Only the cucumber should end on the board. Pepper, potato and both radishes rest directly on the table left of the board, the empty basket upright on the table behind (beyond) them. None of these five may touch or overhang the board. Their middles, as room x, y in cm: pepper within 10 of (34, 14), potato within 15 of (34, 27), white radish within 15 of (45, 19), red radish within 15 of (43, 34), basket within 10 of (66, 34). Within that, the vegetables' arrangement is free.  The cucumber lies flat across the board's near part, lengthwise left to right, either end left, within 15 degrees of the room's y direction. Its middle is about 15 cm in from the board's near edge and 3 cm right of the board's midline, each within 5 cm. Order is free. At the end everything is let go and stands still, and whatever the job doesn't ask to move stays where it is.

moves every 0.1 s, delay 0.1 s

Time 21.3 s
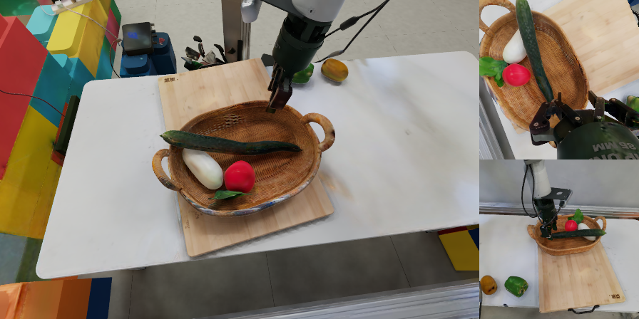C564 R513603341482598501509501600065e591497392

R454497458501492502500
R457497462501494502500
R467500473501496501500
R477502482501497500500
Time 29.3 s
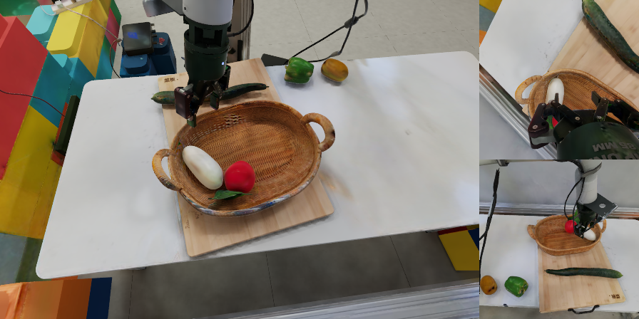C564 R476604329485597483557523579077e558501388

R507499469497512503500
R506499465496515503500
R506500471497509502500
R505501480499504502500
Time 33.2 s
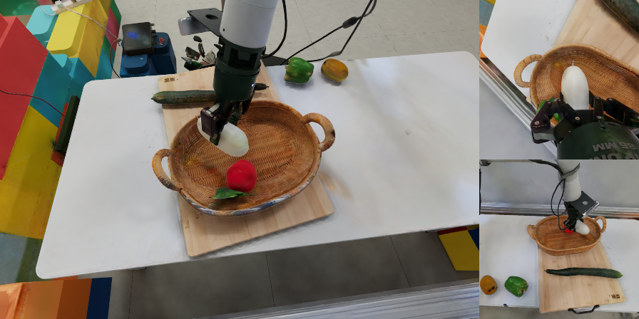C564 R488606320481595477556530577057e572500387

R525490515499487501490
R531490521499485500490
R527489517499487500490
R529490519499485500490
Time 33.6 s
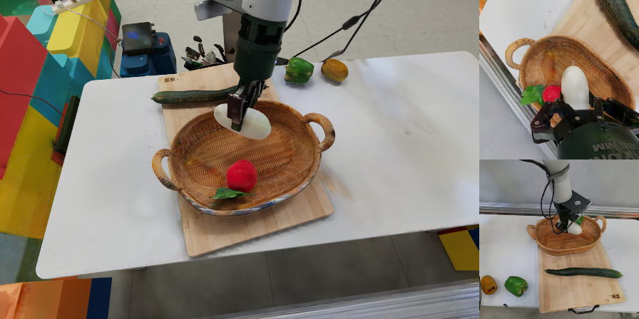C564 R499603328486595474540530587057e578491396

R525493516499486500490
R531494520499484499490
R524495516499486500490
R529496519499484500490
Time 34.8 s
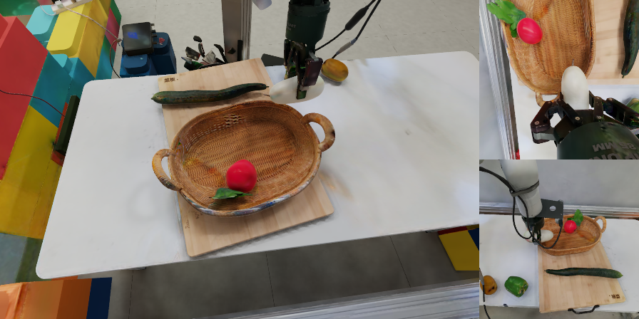C564 R533603351506595471475530592057e580473425

R545514530499475500490
R554526535500474499490
R548533531500476499490
R536542524500482499490
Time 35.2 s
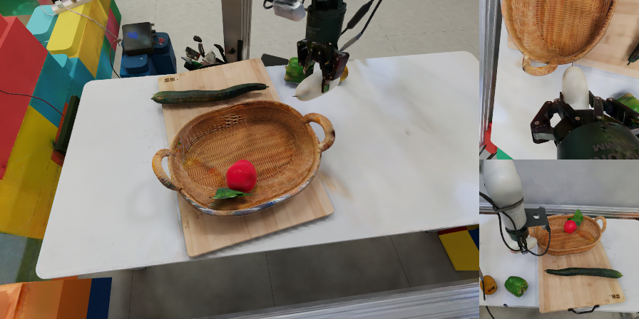C564 R550611363516595474445530578057e576470434

R525548516500489499490
R513540509501495499490
R506529506
R501519501
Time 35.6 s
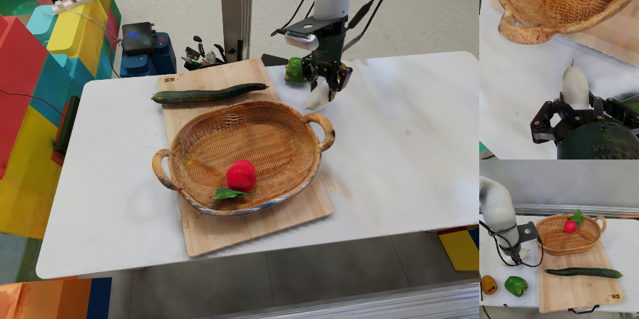C564 R558627369519595477434530569057e566472432

R502515501
R501508501
R501503501
hold
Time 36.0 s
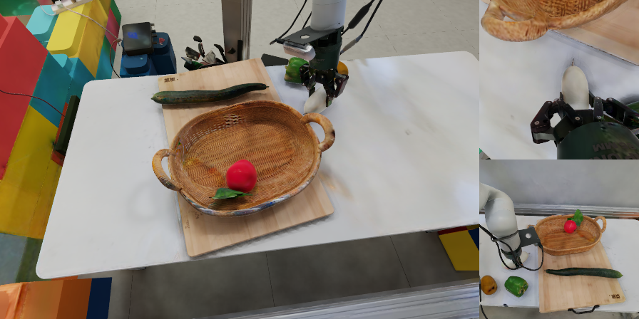C564 R558632369520595477434530569057e562473429

hold
R499500500500501500525
R499500500500501500525
R500500500500500500521
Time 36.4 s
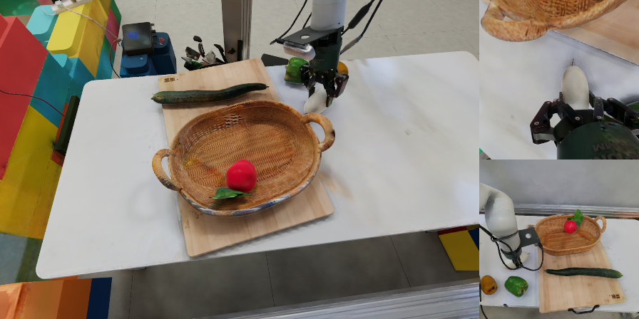C564 R558632369520595477434530569067e562473429

R499500500500500500505
hold
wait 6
R498489501
R496478502
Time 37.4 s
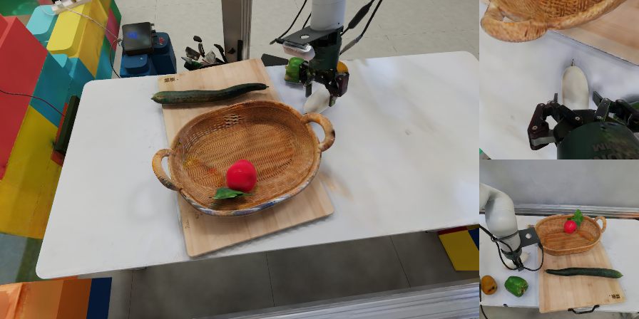C564 R558632370520595478435530569080e562473429

R484464491499499501500
R475456482499498502500
R463459468499495505500
R458466460499493507500
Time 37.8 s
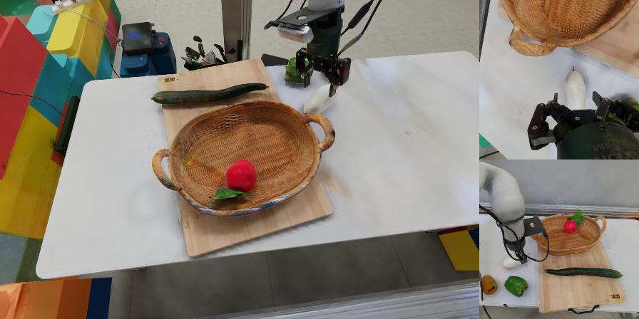C564 R551618366520596478432529568080e567471432

R456476455500491508505
R457483454500489509505
R457489453500488510506
R458491452501488510500
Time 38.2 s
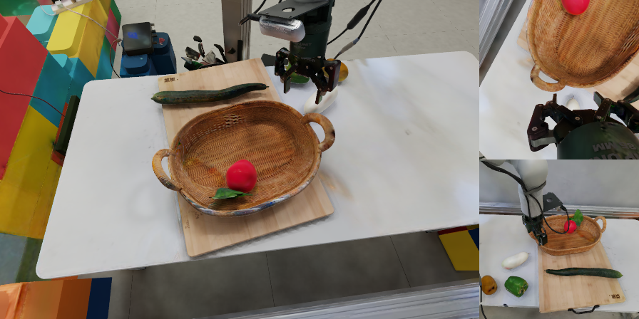C564 R534607347511597479421521557085e566475422

R459493451501488510500
R459495450501488510500
R459496450501488509500
R459497450501489508500
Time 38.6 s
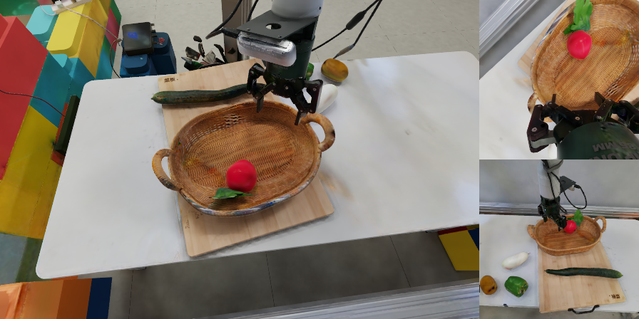C564 R516603327500598481410508542088e560484408

R462500455501492507500
R465503458501493505500
R476508470501495503500
R483512481500497502500
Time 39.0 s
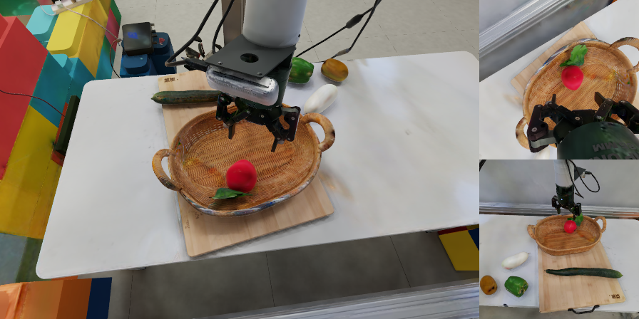C564 R502601310493598481405499531088e552496395

R494509492
R499503498
hold
hold
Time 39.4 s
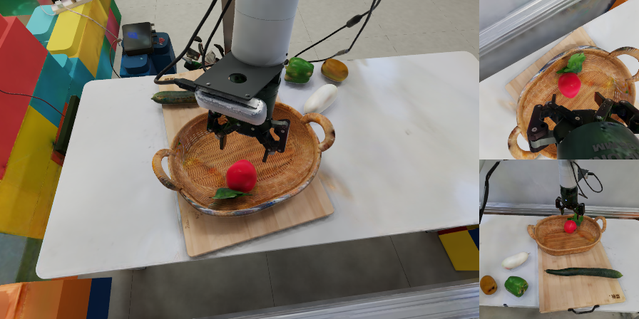C564 R499603306492598481404498529088e549501391

hold
R501509498500502500500
R502519496500504500500
R502532496501506500500
R501538496501507500500
R500534497501504500500
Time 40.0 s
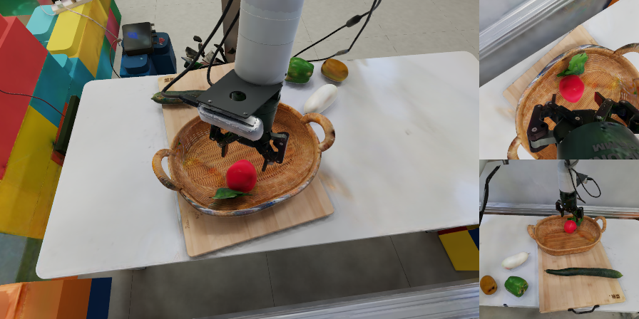C564 R499611304491598480407498536088e550503389

R500526498
R499521498
R499521498
R500520498
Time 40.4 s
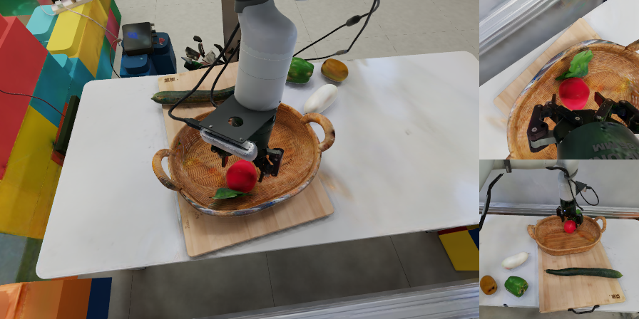C564 R498621303490598481407498538088e550507385

R500518498
R500511499501500500460
R501505500501500500460
R501501500500500500460
